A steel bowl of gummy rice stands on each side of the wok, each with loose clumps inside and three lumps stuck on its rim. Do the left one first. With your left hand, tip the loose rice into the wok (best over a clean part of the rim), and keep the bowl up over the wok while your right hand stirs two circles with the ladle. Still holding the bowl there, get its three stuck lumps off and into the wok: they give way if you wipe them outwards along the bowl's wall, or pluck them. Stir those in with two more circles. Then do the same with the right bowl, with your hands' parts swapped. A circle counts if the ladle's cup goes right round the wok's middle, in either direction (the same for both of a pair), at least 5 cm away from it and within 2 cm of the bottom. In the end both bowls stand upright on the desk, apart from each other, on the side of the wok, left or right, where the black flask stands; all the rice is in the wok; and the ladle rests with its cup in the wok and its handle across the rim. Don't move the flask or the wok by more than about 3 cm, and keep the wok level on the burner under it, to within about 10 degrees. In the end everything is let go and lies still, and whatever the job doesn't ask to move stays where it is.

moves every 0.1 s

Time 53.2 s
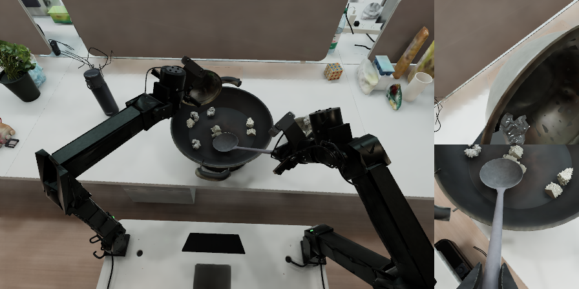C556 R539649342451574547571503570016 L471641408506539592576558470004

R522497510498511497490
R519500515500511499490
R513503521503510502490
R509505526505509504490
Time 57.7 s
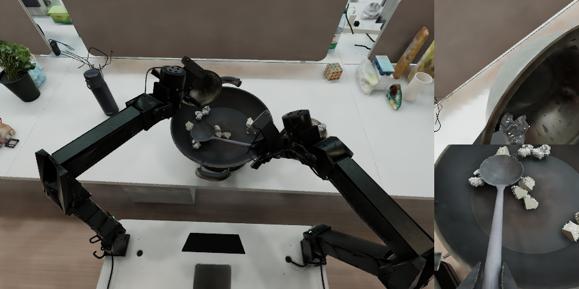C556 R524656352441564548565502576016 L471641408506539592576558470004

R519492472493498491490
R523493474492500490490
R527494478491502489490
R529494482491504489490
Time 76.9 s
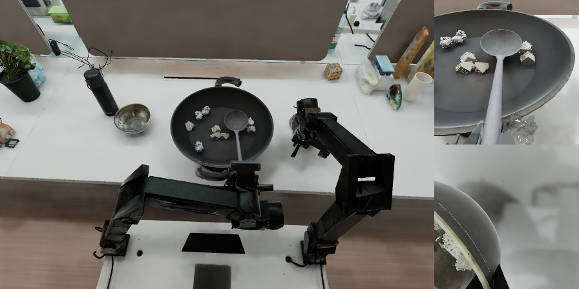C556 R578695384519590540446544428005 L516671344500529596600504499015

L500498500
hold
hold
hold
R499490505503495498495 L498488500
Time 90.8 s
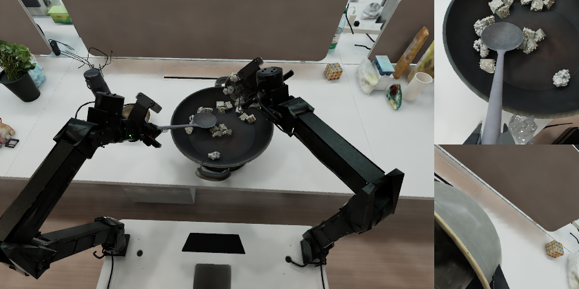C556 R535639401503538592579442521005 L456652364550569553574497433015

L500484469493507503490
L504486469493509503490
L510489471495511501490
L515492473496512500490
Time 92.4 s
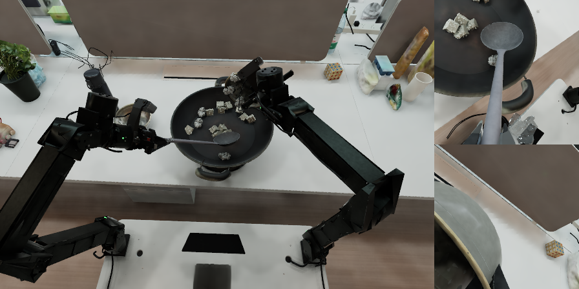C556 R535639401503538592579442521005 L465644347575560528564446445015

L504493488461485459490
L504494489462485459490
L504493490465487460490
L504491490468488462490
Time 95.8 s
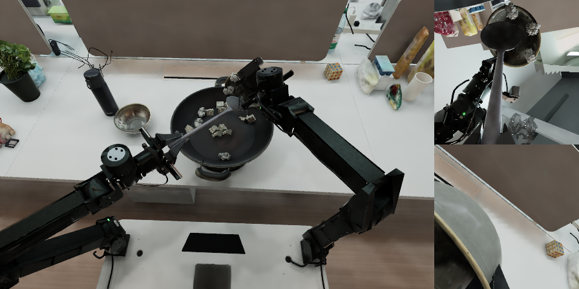C556 R535639401503538592579442521005 L480642352574505567437469572015

L523479521505502495490
L519485519505502495490
L516488517505502495490
L511493508505503495490
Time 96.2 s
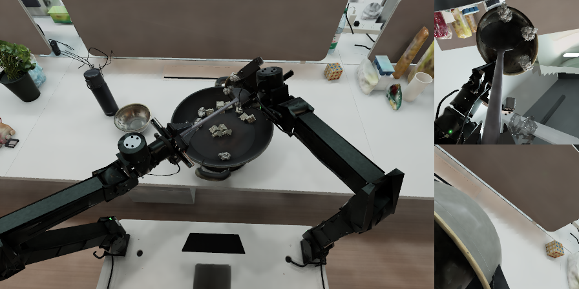C556 R535639401503538592579442521005 L486643360572505569436469570015

L506497501505503495490
L504501498504504495490
L504504498504504496490
L501505493503504497490
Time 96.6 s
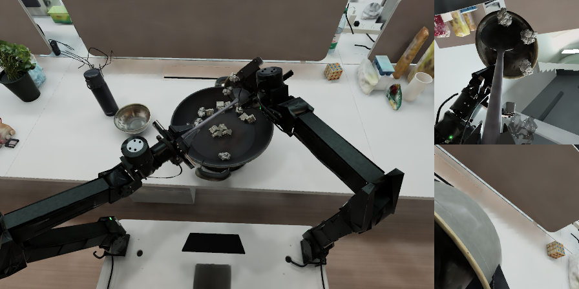C556 R534639401503538592579442522005 L486647361572502569435469569015

L498505488503504497490
L497507484502505498490
R503498501 L496507483502505498490
R503498501 L496508483501505499490
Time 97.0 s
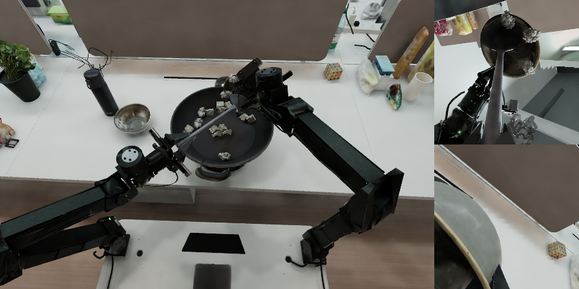C556 R534639401502539592579443523005 L483650357573501568435469570015

R501498501 L496509483501505499490
R501498501 L496508481501505499490
R501498501 L496507479501506499490
R500498500 L496498480506506503490
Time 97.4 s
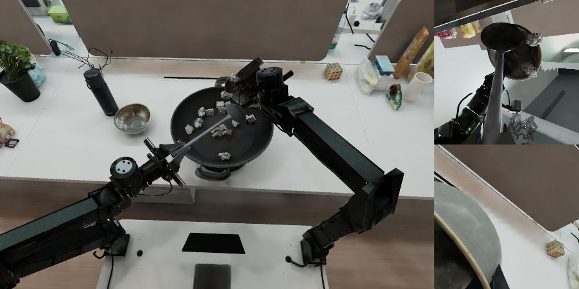C556 R535639401503538592579442521005 L479655352573502568436469570015

L497488481511506506490
L500478483520506514490
L502471486526506521490
L503464488532507526490
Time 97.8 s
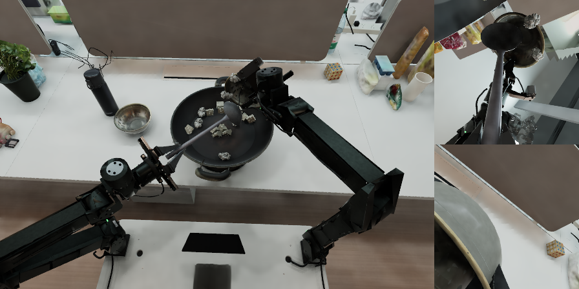C556 R535639401503538592579442521005 L476650347575503566448441562015

L503464488534507528490
L510471495527507522490
L517477504520506516490
L522484513512505508490
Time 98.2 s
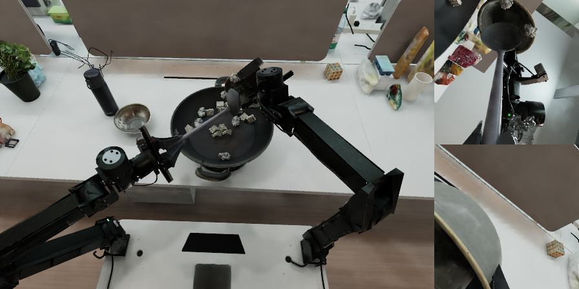C556 R535639401503538592579442521005 L479643349576506565470415543015

L524486518508503502490
L520486519506502497490
L515485519506501496490
L505488511506501496490
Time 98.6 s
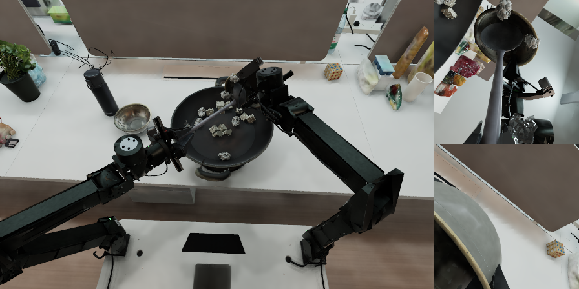C556 R535639401503538592579442521005 L484644358573508568472413540015

L497492504506501496490
L492494496505501497490
L491497491504502497490
L490496488504503498490
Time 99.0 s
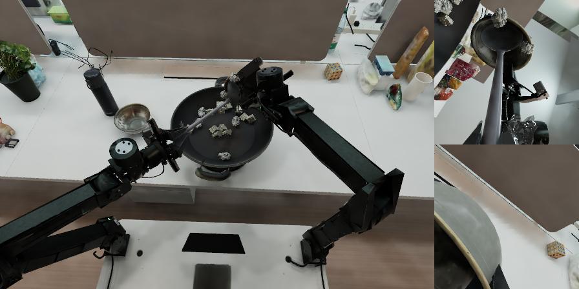C556 R534639401502538592579443522005 L480646357572506569470413538015

L490497486504503498490
L490497485504502498490
L489497485503502498490
L489497484503502499490
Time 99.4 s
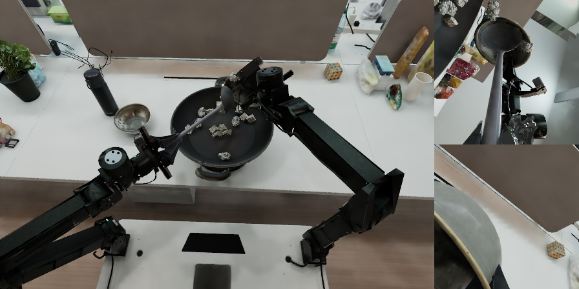C556 R534639401502538592579443522005 L475647353572504570469412537015

L489498484502502499490
L491499482502504499490
L494498479502506499490
L500497484502506499490
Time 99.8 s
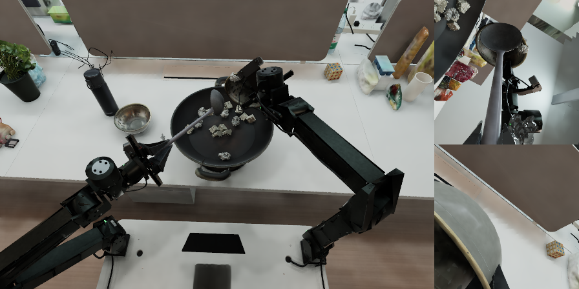C556 R535639401503538592579442521005 L468647348570504572468412536015

L505496491502506499490
L506495495502505499490
L506493495503505498490
L507493495503505498490
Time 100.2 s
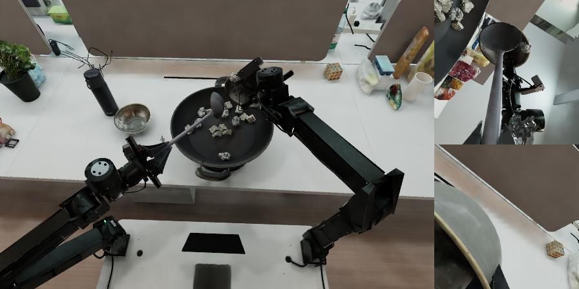C556 R535639401503538592579442521005 L468648347570505571469412537015

L507492495503505498490
L506492496503505498490
L506492496503505498490
L506491495503505498490
L507491495503505497490
L506491495503505497490
L506491495503505497490
L506491495503505498490
L509490495510506504490
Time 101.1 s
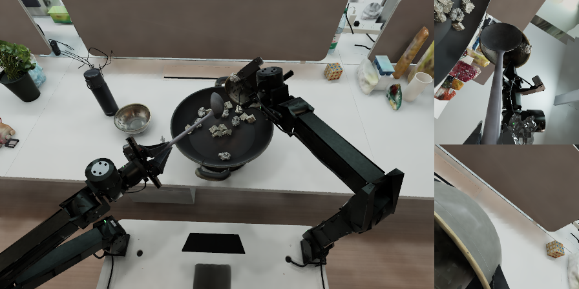C556 R535639401503538592579442521005 L468649347570505571470411536015

L511490494516507511490
L514487493525509519490
L515485493532510525490
L517482492536511528490
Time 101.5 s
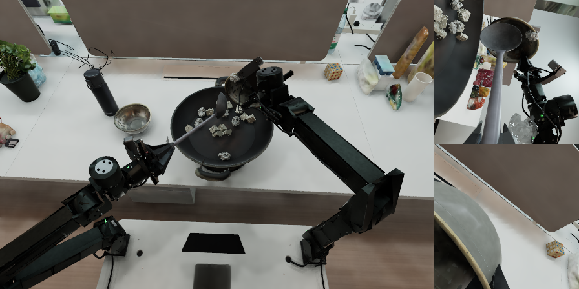C556 R535639401503538592579442521005 L470649347572508568499401512015

L518481491537512529490
L517482491537512529490
L516483491536511529490
L521487500528509522490
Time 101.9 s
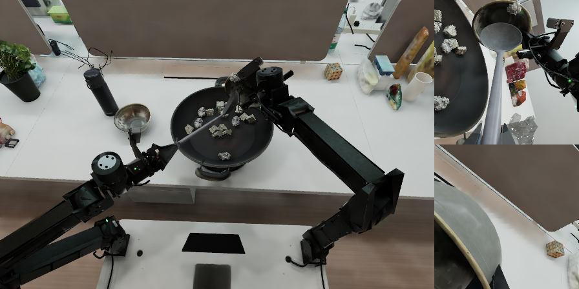C556 R535639401503538592579442521005 L475647347576510564535411471015

L525492511519506514490
L525491519511504505490
L523485522508503499490
L517478520506502495490
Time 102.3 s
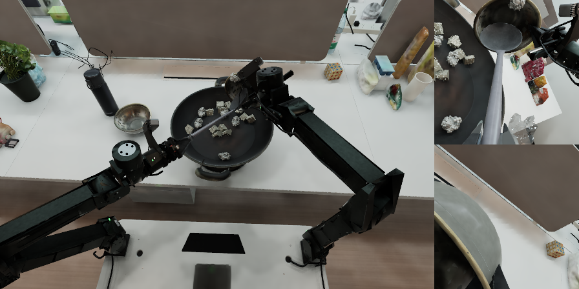C556 R535639401503538592579442521005 L482650355574514565547419465015

L513476515505502494490
L505474507505502495490
L499472501504502495490
L494474495503502496490
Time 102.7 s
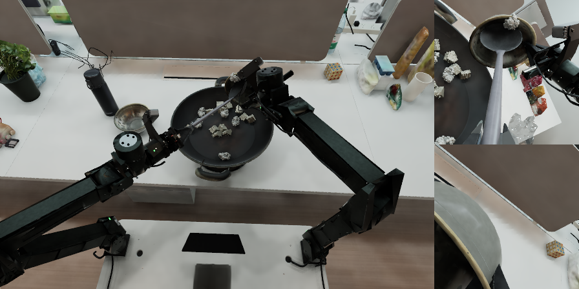C556 R535639401503538592579442521005 L481644360572511568546419465015

L492478491503502496490
L492483487502503497490
L491484485502504497490
L491482484503504497490
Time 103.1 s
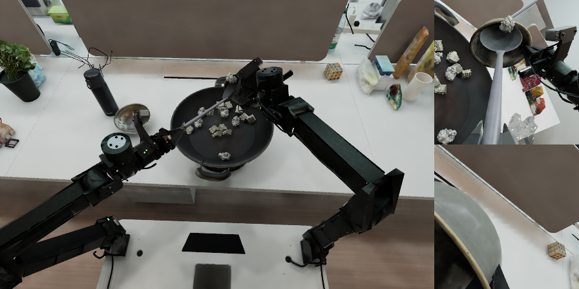C556 R534639401502538592579443522005 L476641356572512568546418466015

L491481483503503497490
L490482482503503497490
L489483483503503497490
L490487480503504497490
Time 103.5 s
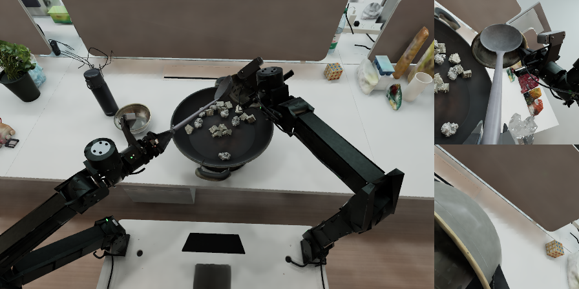C556 R535639401503538592579442521005 L470638351571510570546418465015

L491492476502506498490
L490497479503508504490
L491501482503511510490
L496498488505516521490
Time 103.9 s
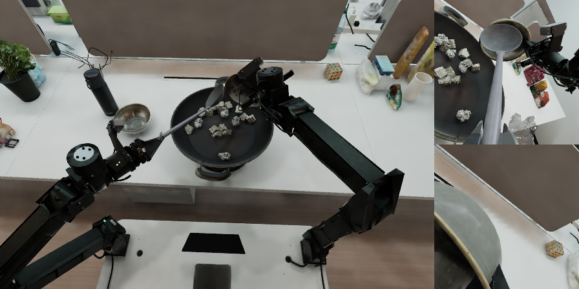C556 R535639401503538592579442521005 L463638346572517567553423463015

L501493493506521529490
L503493495507524533490
L503496495506525534490
L502497495506524534490
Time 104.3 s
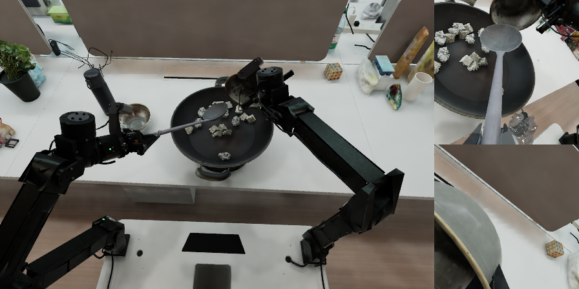C556 R535639401503538592579442521005 L460636347572542555569449449015

L501497496506524533490
L499497498506522533490
L498497499506522532490
L499498498504518525490
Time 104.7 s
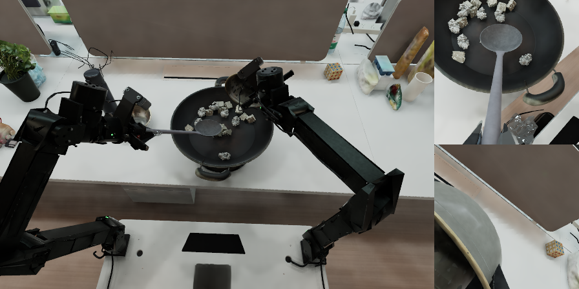C556 R535639401503538592579442521005 L458634349555572543569490428015

L501498498503514518490
L504498497501509508490
L506498498500506500490
L507497497499505497490
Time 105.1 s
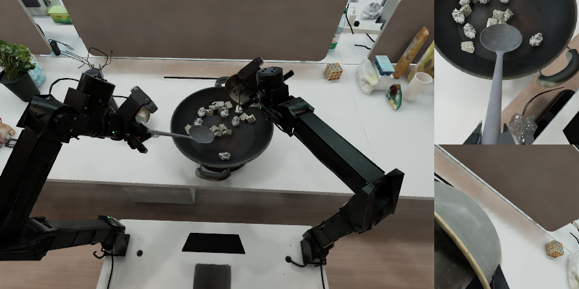C556 R535639401503538592579442521005 L456635348547579540564501423015

L509496498500504496490
L509497498499504495490
L509497499499504495490
L510497498499504495490
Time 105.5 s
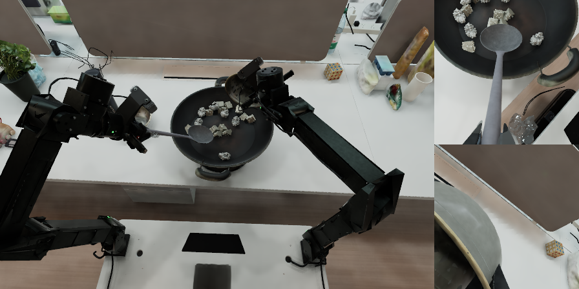C556 R535639401503538592579442521005 L456635349546579541564502423015

L510497497499504495490
L510497498499504495490
L510497498499504495490
L510497498499504495490
L510497498499504495490
L510497498499504495490
L508497499500503496490
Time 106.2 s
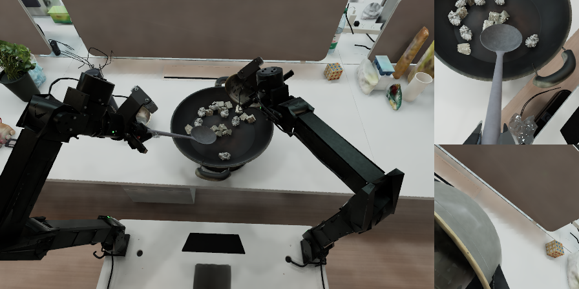C556 R535639401503538592579442521005 L457634348549578539563499422015

L505498500500502497490
L503499500
L503499499
L502499499
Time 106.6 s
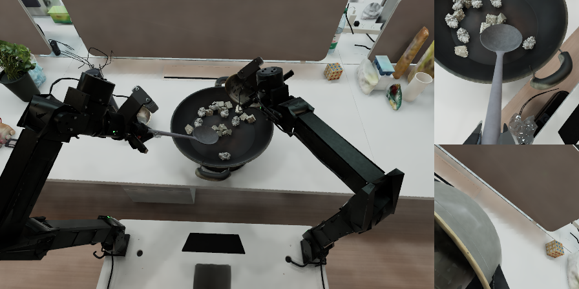C556 R535639401503538592579442521005 L458634348550577538562499422015

L502499500
L502499500
L502499500
L502499500
L502499499
L502499499
hold
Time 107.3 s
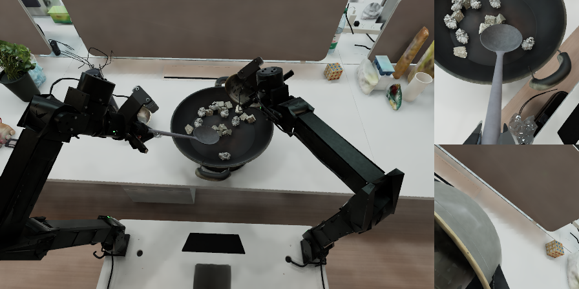C556 R535639401503538592579442521005 L458634348551577538562498421015

hold
L500508502500499500490
L500517504499498500490
L501522504
L502522504
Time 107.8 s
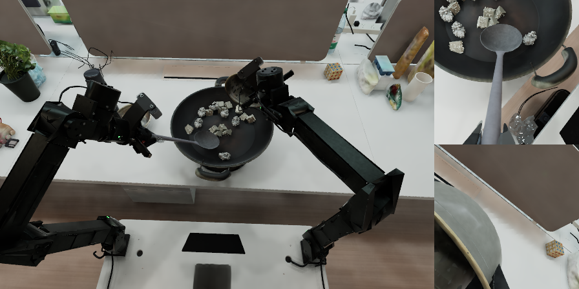C556 R535639401503538592579442521005 L458640348550578537562497421015

L502521503
L502520502502500499490
L507513499502502498490
L511506497503504497490
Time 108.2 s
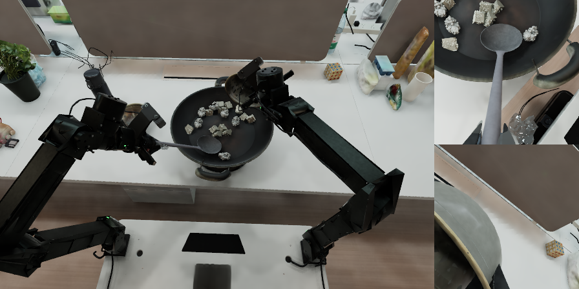C556 R535639401503538592579442521005 L460649348552577537560498420015

L518508498503506495490
L524510500504507493490
L528513506505506492490
L528514510505505491490
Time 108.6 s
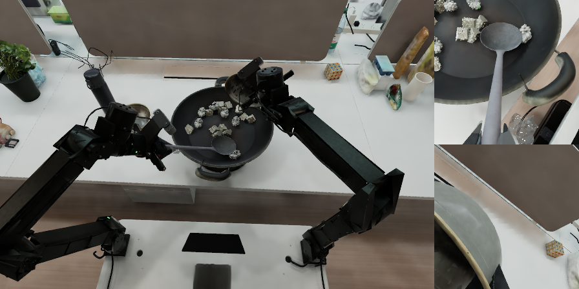C556 R535639401503538592579442521005 L467653349560571537554498416016

L526514517505502490490
L524514520505501490490
L521512525505498491490
L517511528505496493490
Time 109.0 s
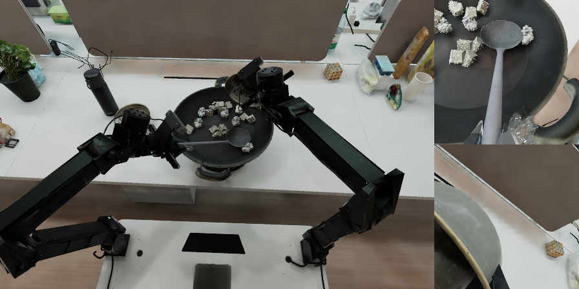C556 R535639401503538592579442521005 L477660357568561541553497415015

L509508531505494494490
L503506532504493495490
L495503530503492496490
L490500527503491497490
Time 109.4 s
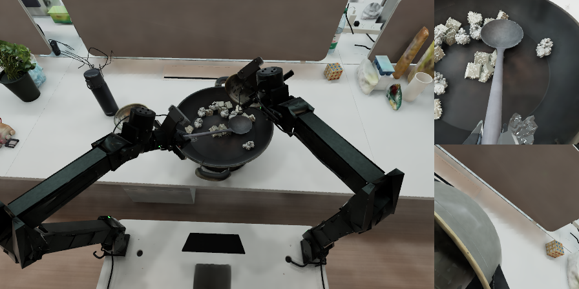C556 R535639401503538592579442521005 L478664367568555548559497420015

L484497522501491499490
L480496519500491501490
L474493512499491502490
L471491506498491503490
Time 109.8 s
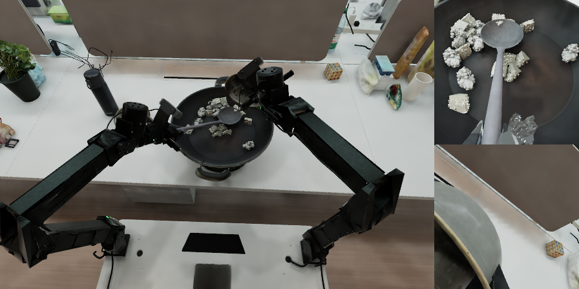C556 R535639401503538592579442521005 L471663373563556554567496426015

L469489498496491505490
L469487492495492507490
L469487484493493508490
L471489479492495508490
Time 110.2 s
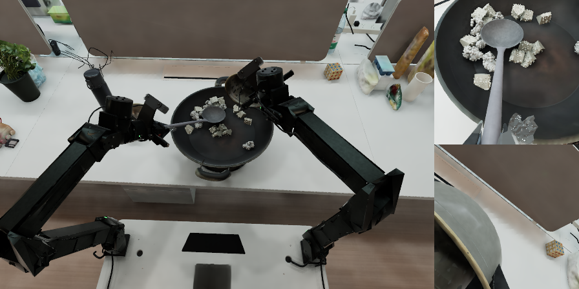C556 R535639401503538592579442521005 L461656370555563555573496432015

L477488474491498508490
L482489472491499509490
L489490469492502509490
L493490469493504508490
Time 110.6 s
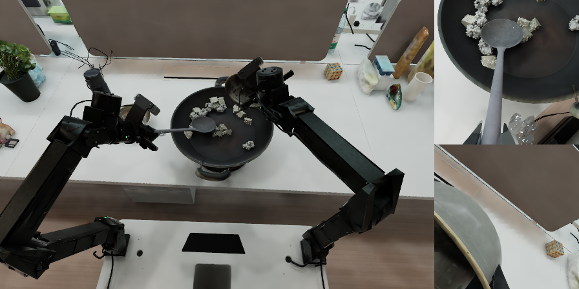C556 R535639401503538592579442521005 L455651360549573548573497431015

L500493471494506506490
L505495473495508505490
L511499477498509503490
L514502481500510501490
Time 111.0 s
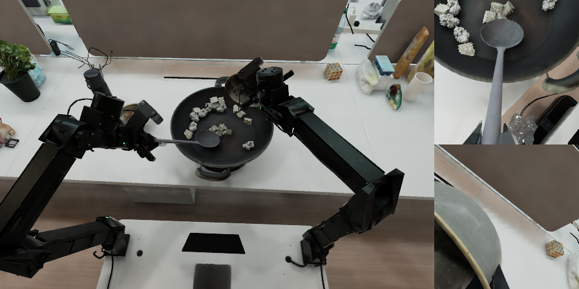C556 R535639401503538592579442521005 L458649350551577539564497423015

L518507488502509498490
L521509494503509496490
L526510502505508493490
L528512506506506492490
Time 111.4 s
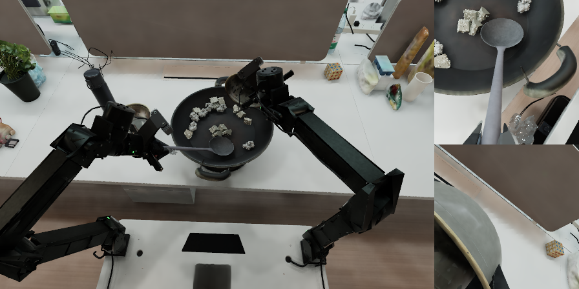C556 R535639401503538592579442521005 L467654348559572536555497416015

L527513513507504491490
L526513518506502490490
L523512524506499491490
L521511527506497491490
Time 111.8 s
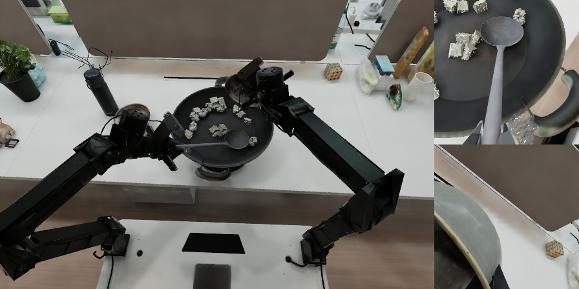C556 R535639401503538592579442521005 L476660355567563540553498415015

L515510529505496492490
L511508530504495493490
L505504525503495495490
L500501520503495497490
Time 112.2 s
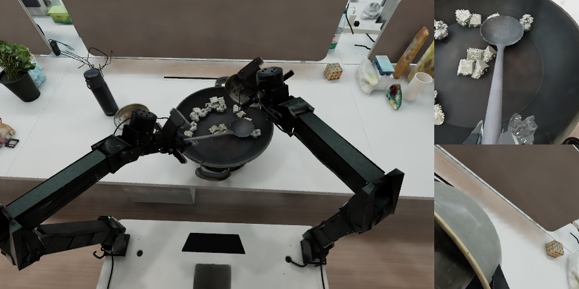C556 R535639401503538592579442521005 L480665363569557545557497418015

L499498512502497498490
L500497506
L500497503
L500497502
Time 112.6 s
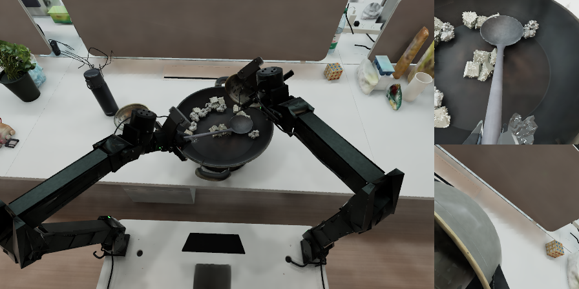C556 R535639401503538592579442521005 L479665366568556547558497419015

L500497502
L501497502
L501496501
L500496502
L500497502
L501497501
L501497501
L500496502
L500496502
L497494508499497502490
L494491513497495505490
L485492517498492505490
L477496518499490504490
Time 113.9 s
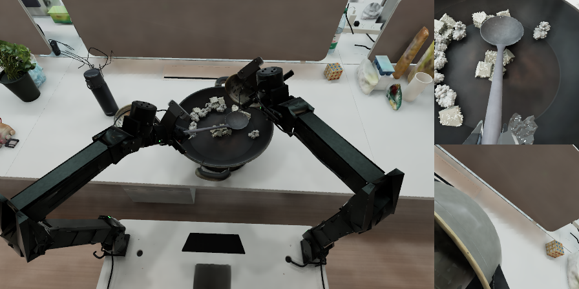C556 R535639401503538592579442521005 L476663370563560549563497422015

L472495512498490504490
L470493507497491504490
L468490497495492506490
L467487490494492507490
